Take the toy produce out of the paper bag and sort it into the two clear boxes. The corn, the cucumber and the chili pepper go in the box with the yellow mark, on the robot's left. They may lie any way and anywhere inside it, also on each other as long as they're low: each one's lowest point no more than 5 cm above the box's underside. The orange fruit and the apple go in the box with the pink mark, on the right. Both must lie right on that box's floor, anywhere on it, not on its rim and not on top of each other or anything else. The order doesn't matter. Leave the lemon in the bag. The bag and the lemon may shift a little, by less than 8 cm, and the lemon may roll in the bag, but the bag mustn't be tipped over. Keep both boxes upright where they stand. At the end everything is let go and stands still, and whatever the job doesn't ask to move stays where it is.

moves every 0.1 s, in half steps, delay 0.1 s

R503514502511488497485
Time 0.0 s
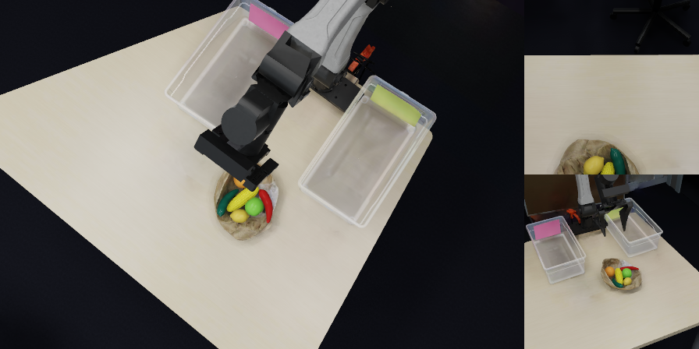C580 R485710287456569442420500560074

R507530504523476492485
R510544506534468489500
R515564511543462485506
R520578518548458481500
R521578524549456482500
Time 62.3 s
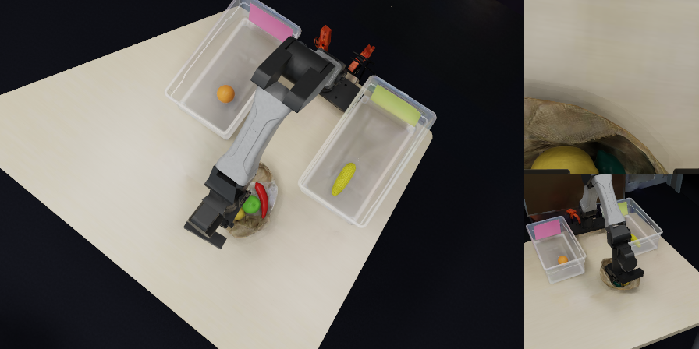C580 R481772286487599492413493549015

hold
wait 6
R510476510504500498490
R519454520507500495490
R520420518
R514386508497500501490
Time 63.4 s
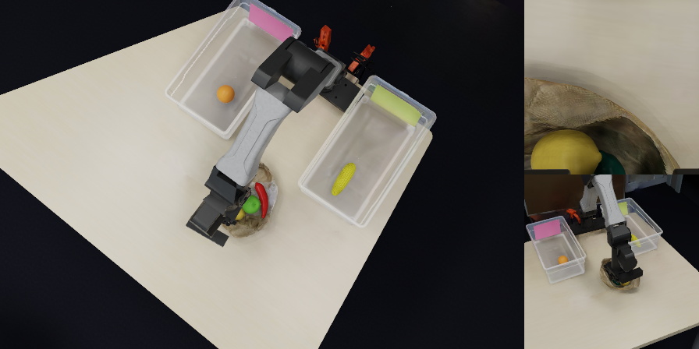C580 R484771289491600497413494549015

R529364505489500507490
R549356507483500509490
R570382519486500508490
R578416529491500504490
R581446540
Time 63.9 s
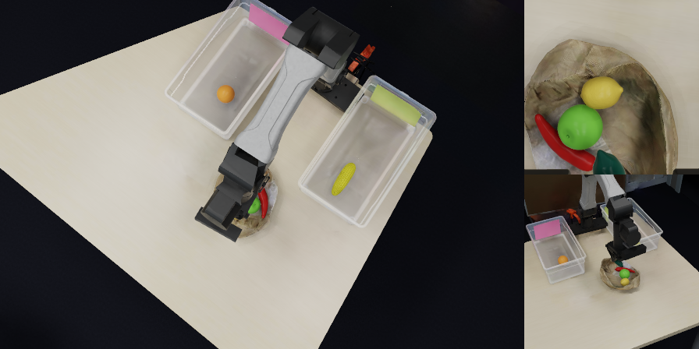C580 R493747290487599489412494547015

R582464545499504497490
R582468542
R581468540495506501490
R582470538492506502490
R582476538491506504490
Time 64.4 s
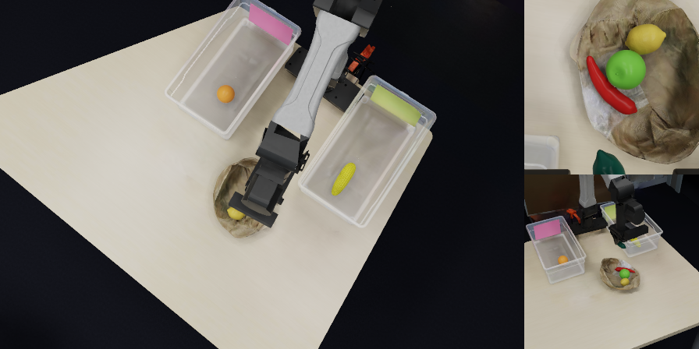C580 R510741296490599489412496546015

R579480539494506503490
R578488538494508503490
R575492538493508505490
R573496537493510505490
R572500535493510505490
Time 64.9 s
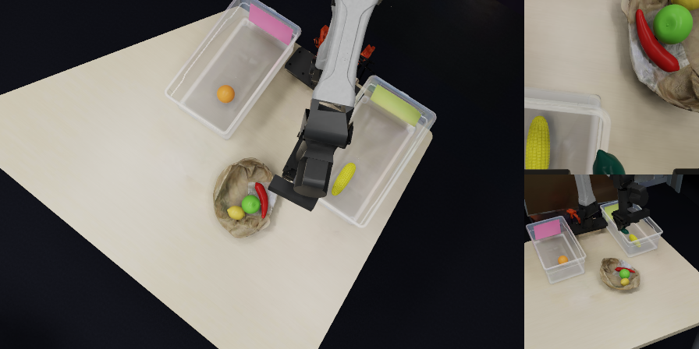C580 R528739303490598486411497545015

R573504530491510504490
R571510529491512504490
R570516526489512503490
R570520522487514502490
R571524518486514501490
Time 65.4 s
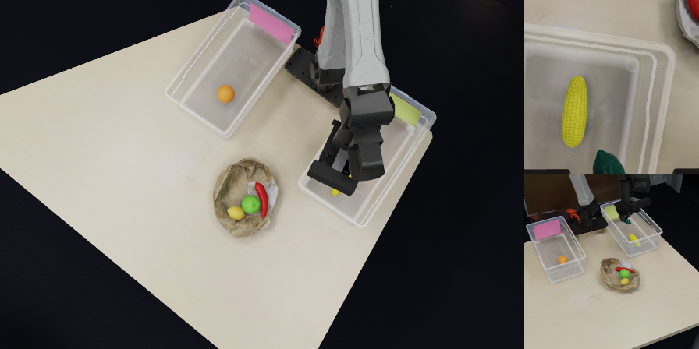C580 R544740308489598483410498544015

R545516505486514501490
R544524495482516499490
R550532489479514497490
R565542491478510494490
R556532484479510493490
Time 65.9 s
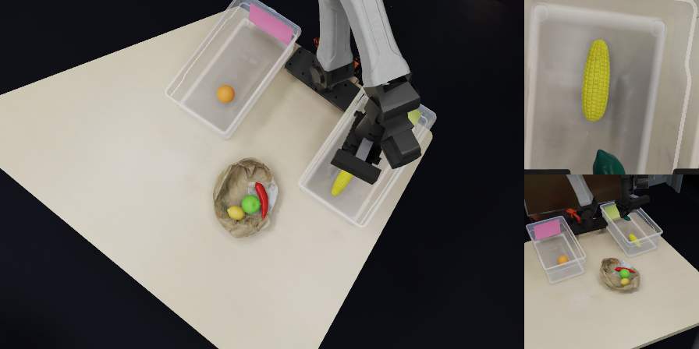C580 R557747315488598483410497544015

R544542479479512493490
R537558480482512494490
R536572489488508497490
R530554485488508497490
R520542477486506496490
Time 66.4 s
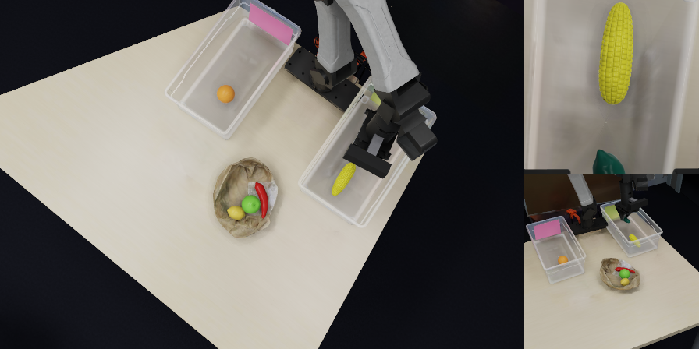C580 R563758319487598483412496546015

R510538474484506495490
R505542480488504497490
R502538485491502499490
R504530481489502498490
R507520479488502497490
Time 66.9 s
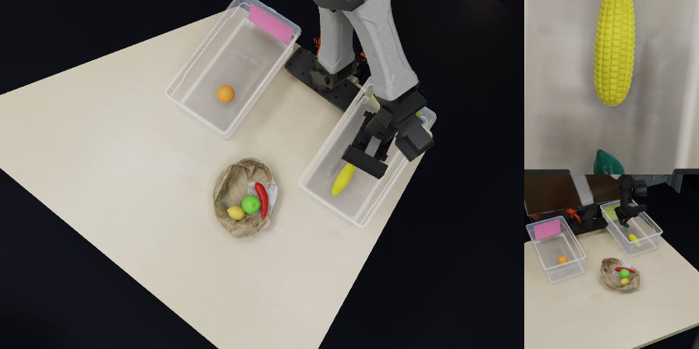C580 R563764319486598483413496548015

R507520479488502497490
R507520479488500497490
R505522480489500496490
R505524480489500496490
R505520480489500496490
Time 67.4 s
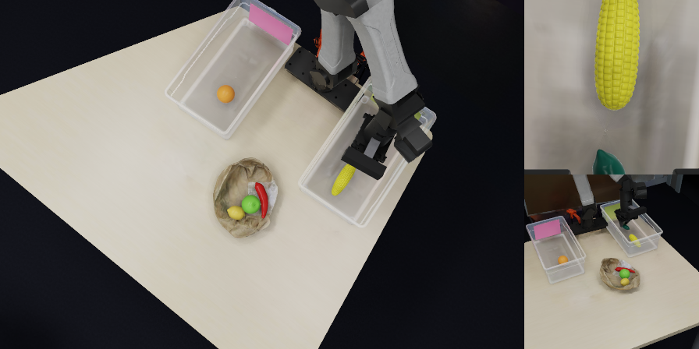C580 R563767319486598483413496549015

R505514480490500497490
R505508480489500498490
R505506480489500498490
R504504481490500497490
R505504480489500496490
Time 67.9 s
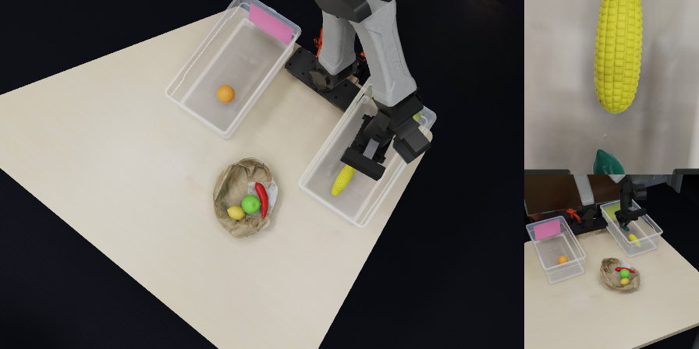C580 R563769318486597483413496549015

R503504483490500497490
R500502488494500499490
R501498491
R500498496
hold
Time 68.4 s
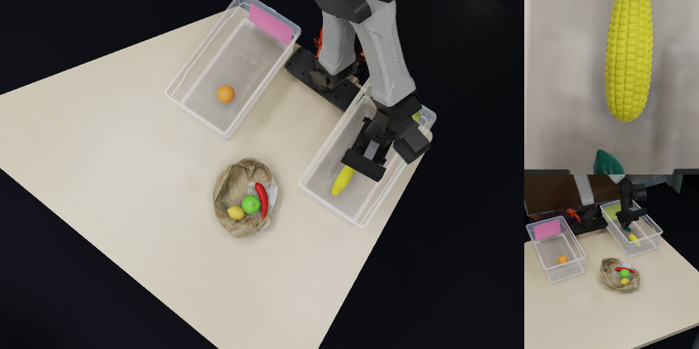C580 R564770316487597479413499549015

hold
hold
hold
R499498502500500500518
R499498502500500500518
R499498502500500500516
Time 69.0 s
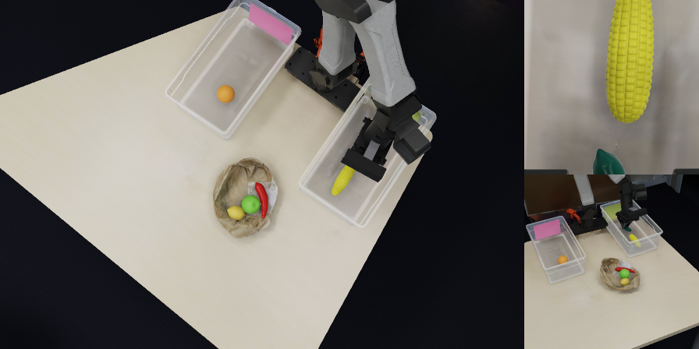C580 R564770316487597478413500549035

hold
hold
hold
hold
hold
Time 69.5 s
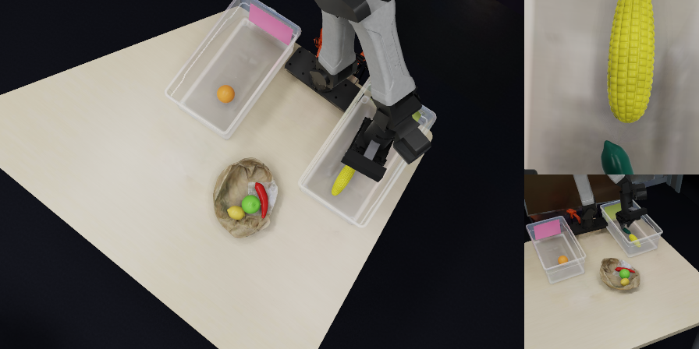C580 R564769316488597478413500549031

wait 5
R489480515506500506500
R481458526511500509500
R484424521509500505500
R494396503505500499500
R477384480502510489500
R453386469502522485500
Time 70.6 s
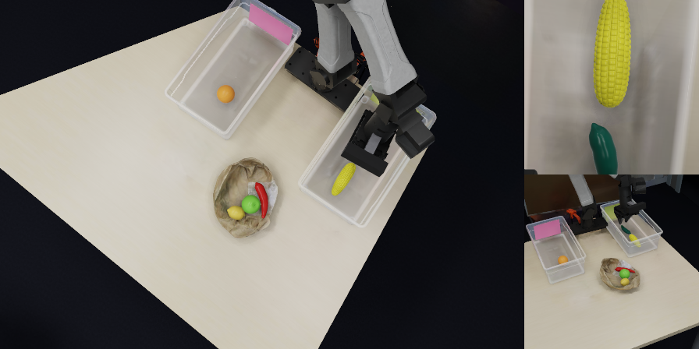C580 R562759317487597479413499550031

R433414473505526484500
R435436481507520483500
R441450482507514483500
R469464489506504485500
R470466480502502485500
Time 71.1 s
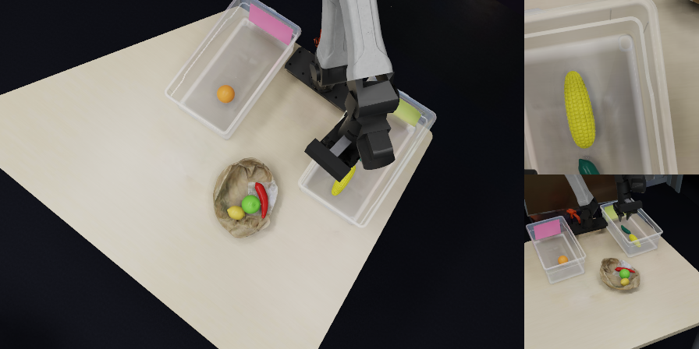C580 R547745310488597481428505569031

R462470474502504485500
R443466463501512482500
R460474465501508487500
R462478466499506486500
R458482464500506484500
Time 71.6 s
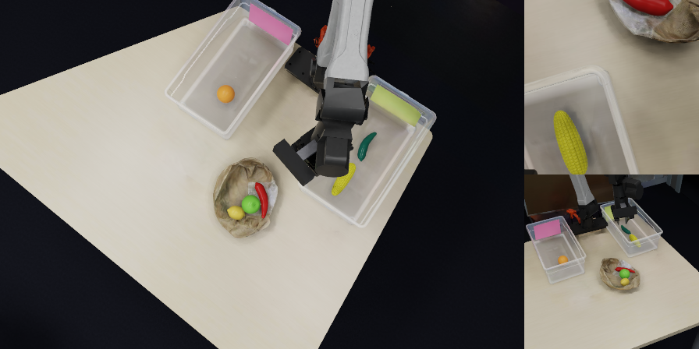C580 R536740305492598482436509577031

R438480455500514484500
R453482461499510486500
R457484462496508486500
R451488460497510485500
R436488451498516483500
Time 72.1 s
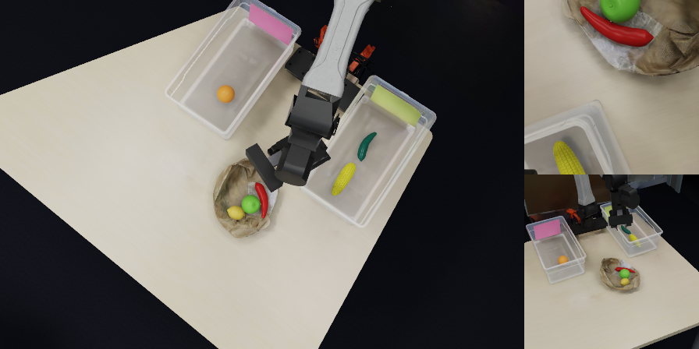C580 R524739301495599484446511584031

R450492458496512486500
R453494457496510486500
R450498455495512485500
R433500443496516484500
R444502456495514488500
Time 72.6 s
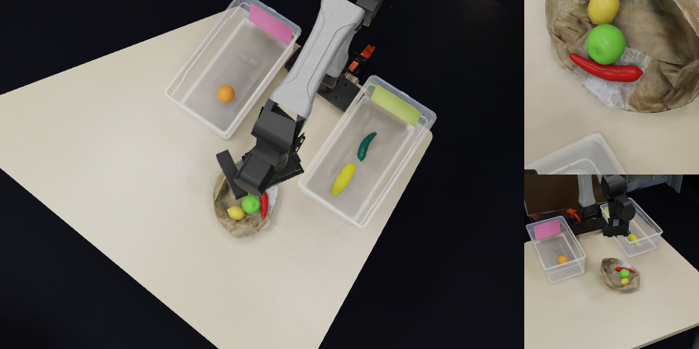C580 R512738294500599485458513590031

R448506454494512490500
R447512451493514489500
R438516444494516487500
R445516452493516489500
R456518456493516489500
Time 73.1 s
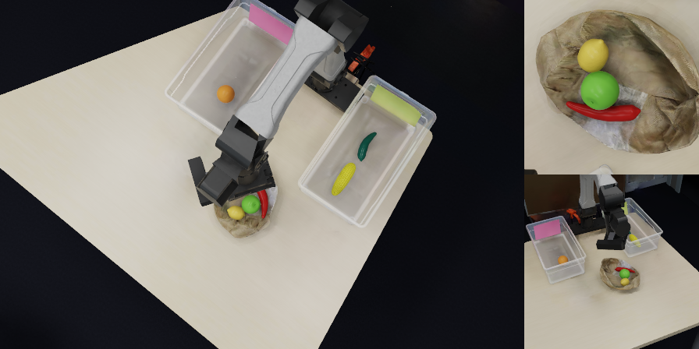C580 R500741289503599487470514594031

R467520458492514491500
R469522454492514491500
R469522457492514493500
R471518458491514495500
R476516458490512497500
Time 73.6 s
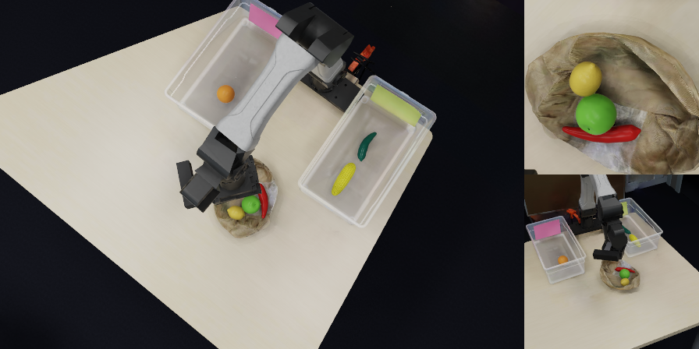C580 R496746287507599488476513596031

R477516459490512497500
R479518460490512497500
R481520461489512496500
R481518461488512497500
R483514465489510498500
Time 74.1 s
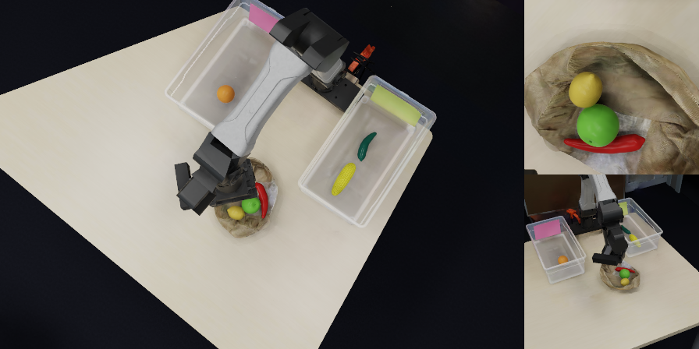C580 R494748285508599487481514597031

R487514470490508497500
R490514473493506496500
R491512476493506496500
R491514476494506494500
R491512476493506496500
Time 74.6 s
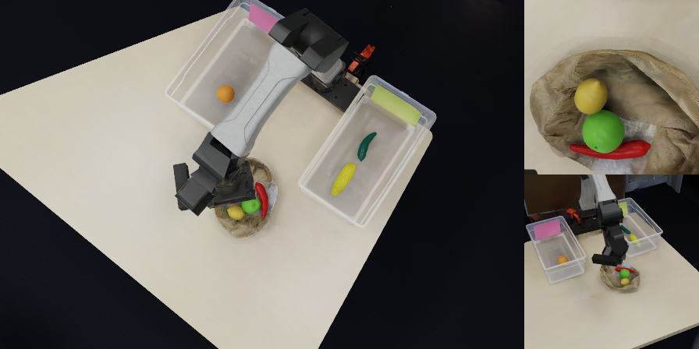C580 R494749284507599486482515597031

R491510479495506497500
R492500482494504499500
R494494487
R493494492
R498496496
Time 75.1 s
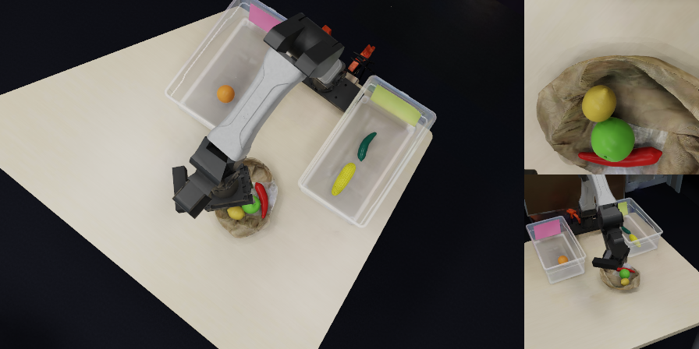C580 R493750281509598483485518597031

hold
hold
hold
hold
R499520495501498503523
R496538486497498505523
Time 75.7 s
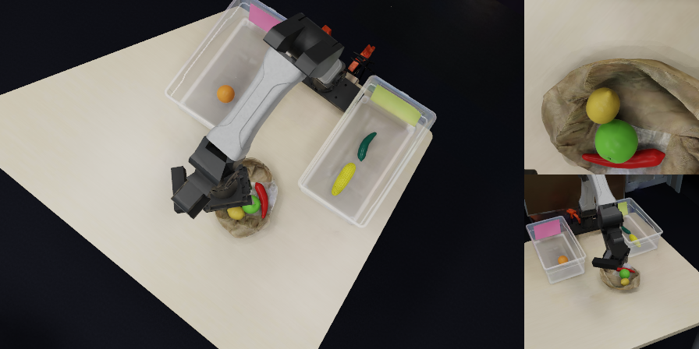C580 R492750281509598483485518597037

R497556485498500503513
R502568489
R513572498
R518568501505498499500
R518550501
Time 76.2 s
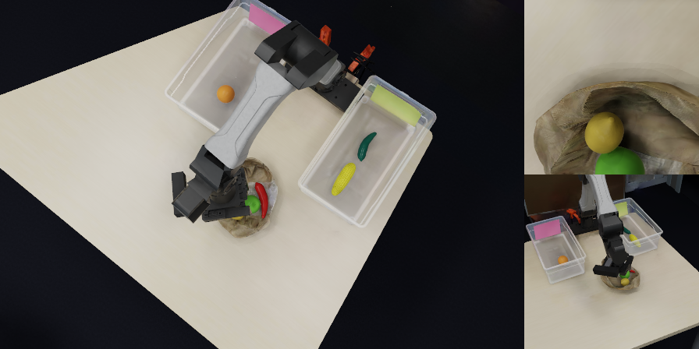C580 R491760279508598482486519597055

R514542496
R512538500
R514538504
R517538507
R517532507
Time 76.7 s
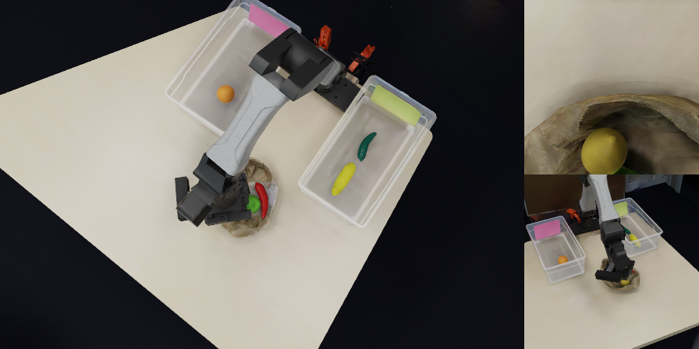C580 R492765277508598481486520597055

R515530506
R515530506
R517532507
R517530510505498499500
R517526510505498499500
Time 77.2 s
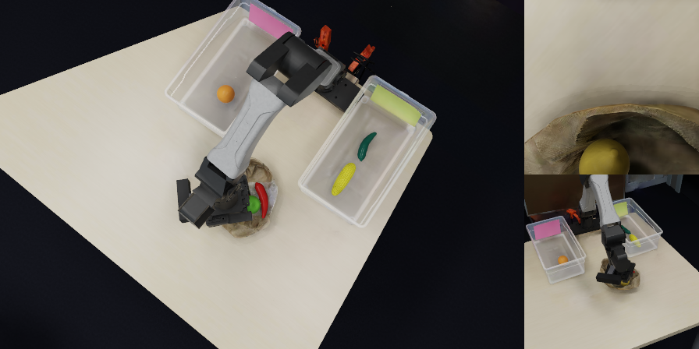C580 R492768276507598481486520597055

R515520511505498499500
R516516512505498499500
R516516512505498499500
R516516512505498499500
R516516512505498499500
R516514512505498499500
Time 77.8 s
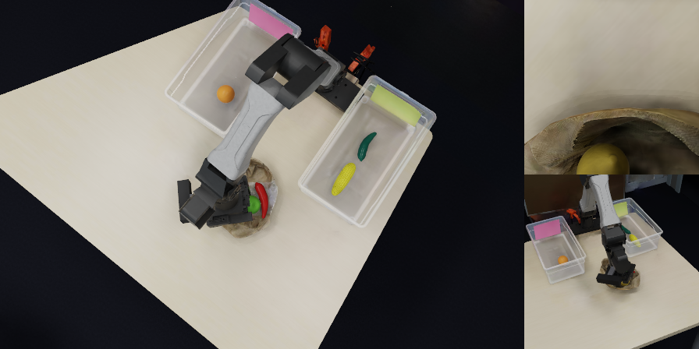C580 R492770277508598481486520597055

R511510509
R502504504
R498502503
R498502503
R498502503
hold
R499502502502500501495
R499502502502500501495
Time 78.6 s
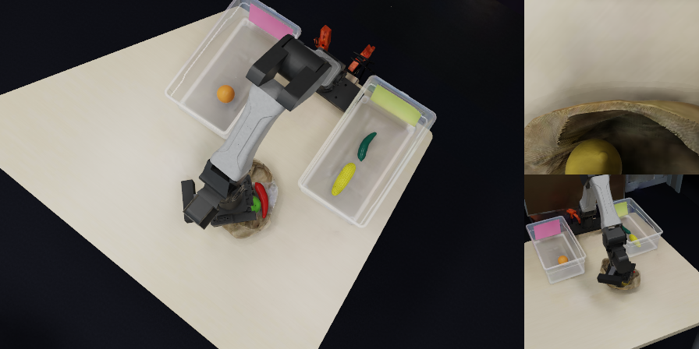C580 R494771277509598482485519597054

R499500502502500501491
R500498500500500500491
R500498500500500500491
R500498500498500499491
R500498500498500499495
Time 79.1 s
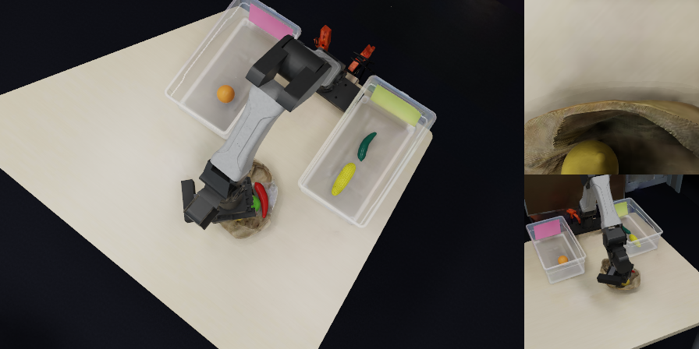C580 R494771278508598484485517597041

R500498500500500500491
R501496498498500499491
R501496498498500499495
R500498500498500499491
R500498500500500500495
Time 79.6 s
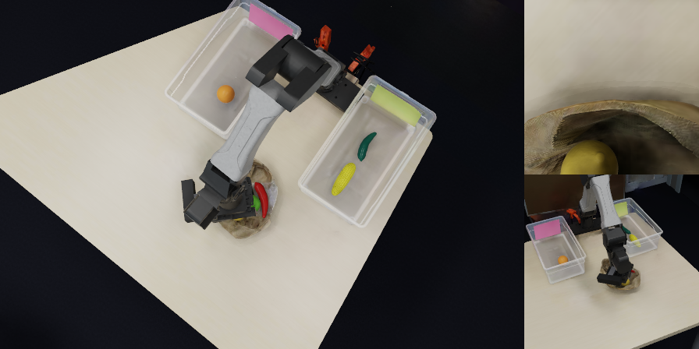C580 R494771278508598484485517597038

R501498498500500500495
R500498500500500500495
R500498500500500500505
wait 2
R505476512502500497500
R509456521506500494500
R502424529508502498500
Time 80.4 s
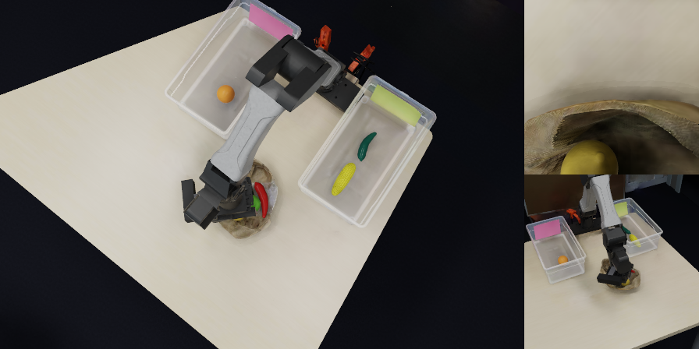C580 R494771278508598485485516597038

R494392531505502503500
R479368548503510515500
R472362569503520523500
R477388593508522523500
R487420603512524519500
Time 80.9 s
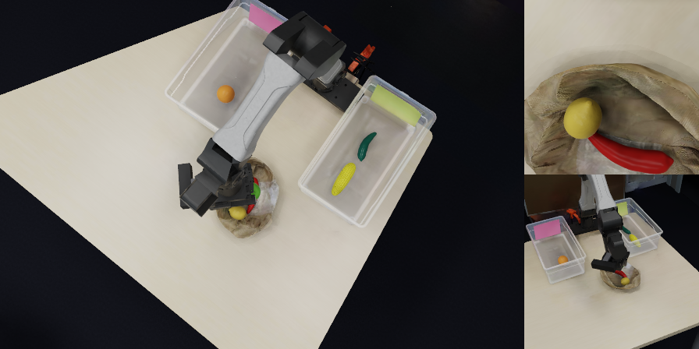C580 R492751286501599484490516598038

R497450606516522512500
R501462607517522510500
R497462606516522512500
R496460604513522514500
R496462604513522514500
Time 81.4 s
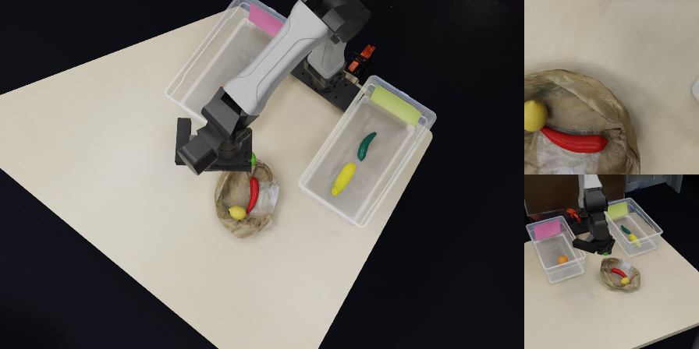C580 R490744303491599491503510599038

R495468605513520514500
R499474603513518514500
R498480605514516515500
R497484606514514515500
R496486604514514515500
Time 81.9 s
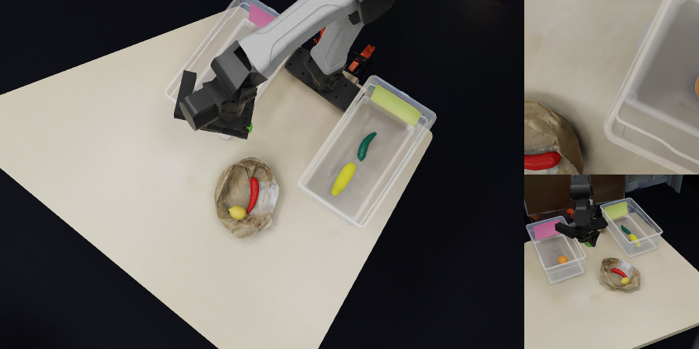C580 R488739321481598496518507598038

R493492604513512517500
R491496603513512517500
R489498600512510519500
R478504594512510523500
R472510590511510525500
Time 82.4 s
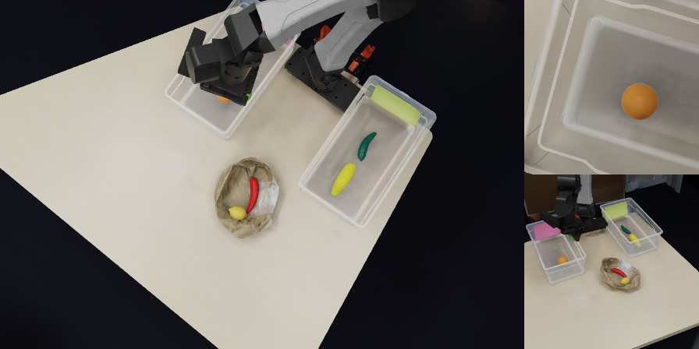C580 R487740340474596505532503595038

R467516589512510528500
R466526587514510529500
R468536581514510529500
R466540575515508527500
R471550559514506524500
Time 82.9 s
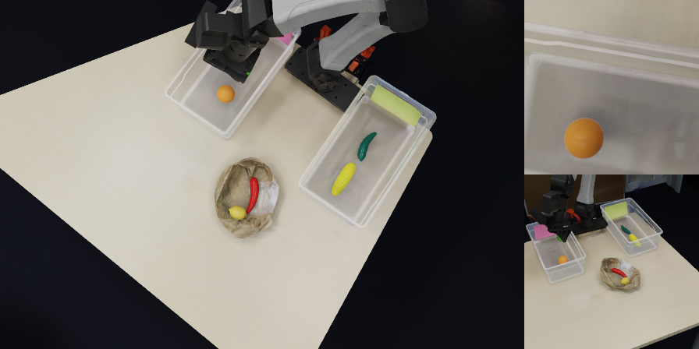C580 R486749355467593513543502590038

R475556548512504519500
R479556536511502518500
R477534528509502517500
R478528522509500512500
R479526516507498508500
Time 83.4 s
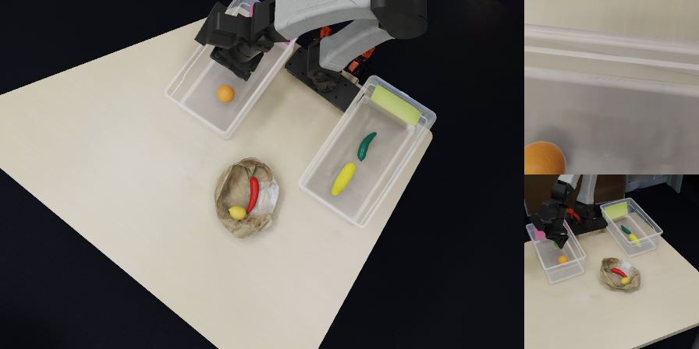C580 R487761360464592517546502589038

R488530514507498504500
R495530513506498501500
R493522512505498503500
R490514513506500506500
R489512512506500506500
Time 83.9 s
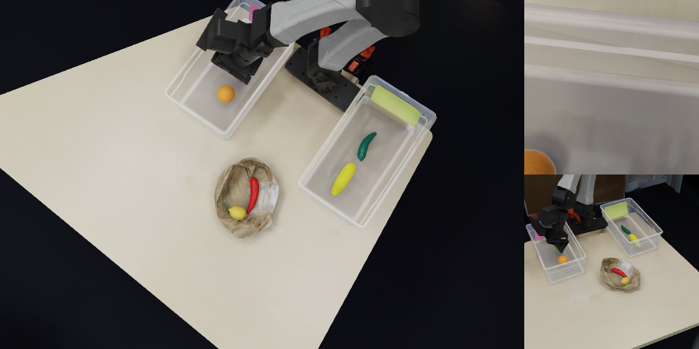C580 R487767360465592517546501589038

R489512512506500506500
R490514513505500503500
R491516511505500503500
R491512511504500505500
R491506511506500506500
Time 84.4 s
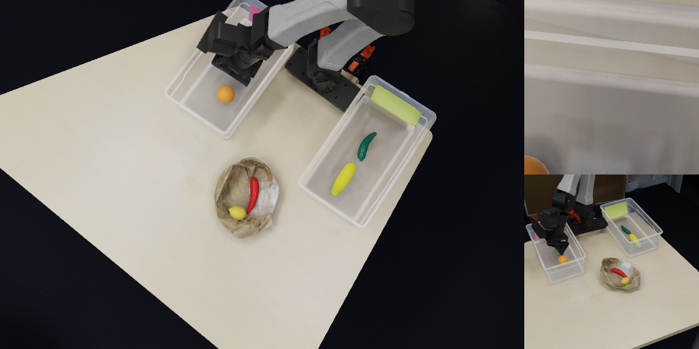C580 R487770360465592517546500589038

R490500510506500506500
R489496512504500505500
R491496511504500505500
R492498509
R493498508
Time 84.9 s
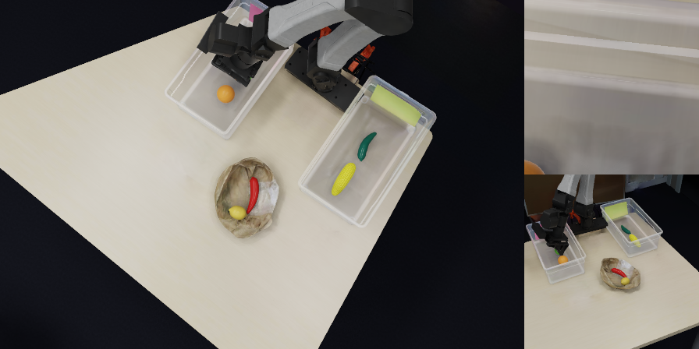C580 R486770361464591518546501589038

R496498507
R500500504
R502500504
hold
hold
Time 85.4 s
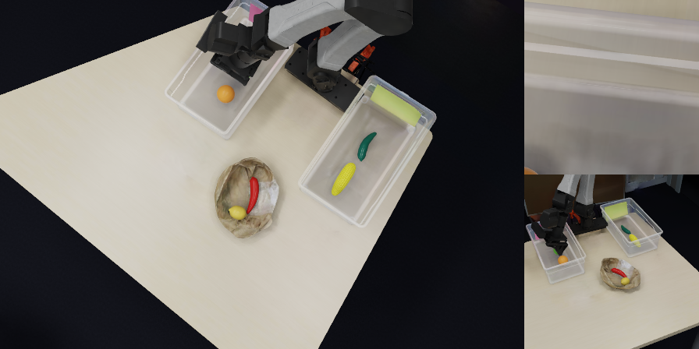C580 R486770362463591519546500589038

hold
hold
R500500500500500500520
R500500500500500500520
R500500500500500500513
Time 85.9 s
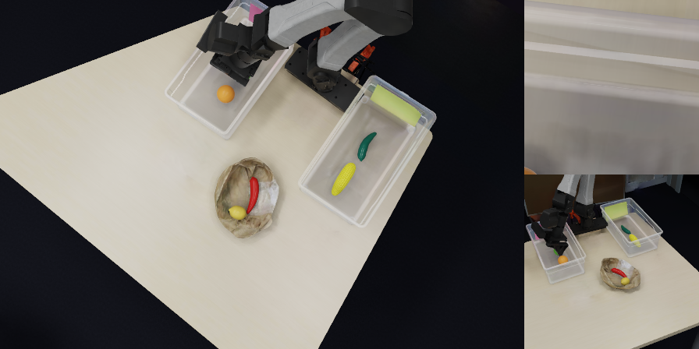C580 R486770362463591519546500589061

hold
hold
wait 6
R517482498500500493500
R533464498499500486500
R526426494498498487500
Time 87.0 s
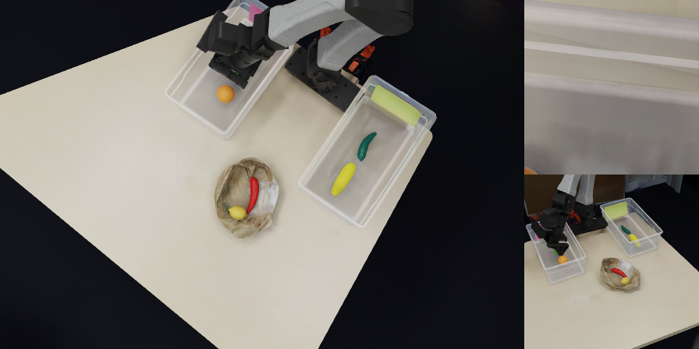C580 R488770362464591519546499589057

R509394492500498493500
R502388485501484494500
R513402477503470488500
R528426463505458480500
R534436453505452475500
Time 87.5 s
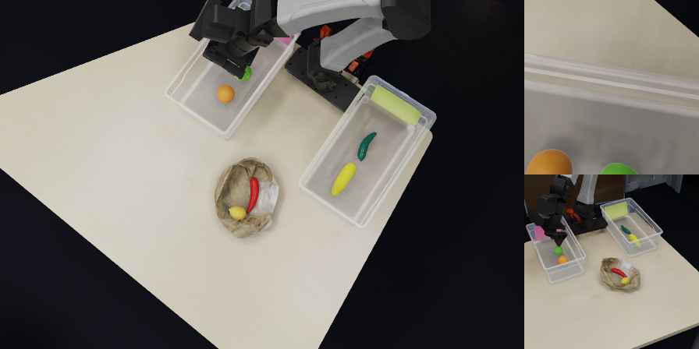C580 R484752361461590518539498592057

R531442442504448477500
R527444437505448480500
R525456432505448480500
R526466427506450478500
R524474426506452478500
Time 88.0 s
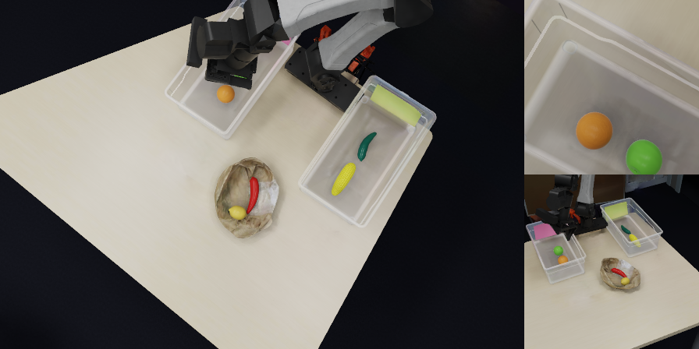C580 R486741347464593508503492600057

R522478425505452480500
R522482425506452482500
R521486424506452482500
R520490421506452482500
R518492420504452481500
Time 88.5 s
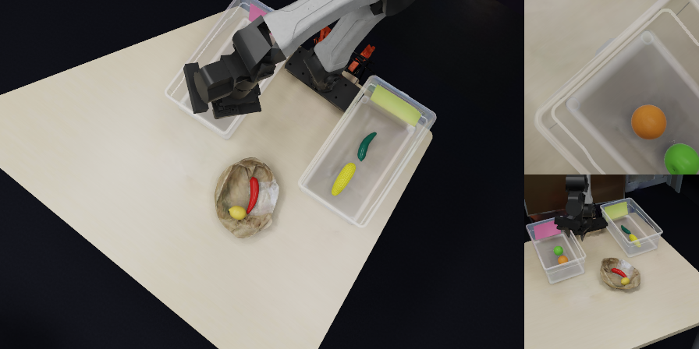C580 R488740332470595502470489595057

R518496420504452481500
R521498420504452481500
R522500418504450481500
R522502418504450481500
R521506420504450481500
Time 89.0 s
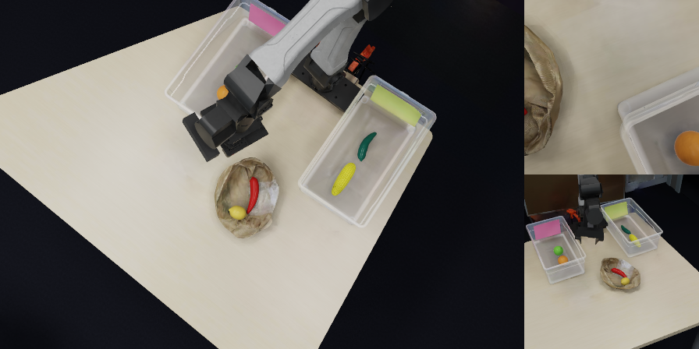C580 R490741319477597499444488582057

R521508420504450481500
R523510421504448481500
R524512419502448480500
R523514421504448481500
R521516424504450481500
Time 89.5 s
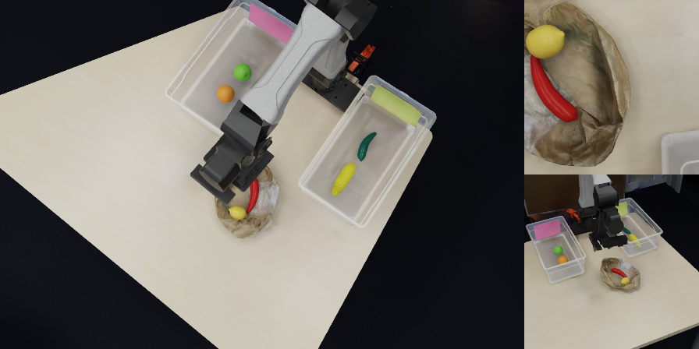C580 R491744304485599496421490560057

R518510444503462483500
R517508454504466486500
R517508462504470486500
R518508460504470486500
R519510463504474486500
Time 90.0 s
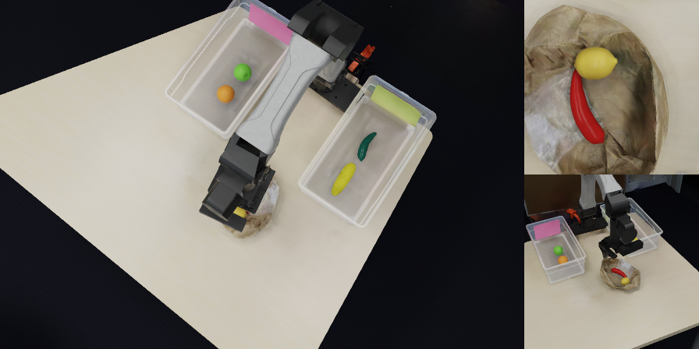C580 R491748295491600496409493541057

R520506473503480488500
R517504478502484489500
R519506479502484489500
R518508476503484488500
R517510475503482488500
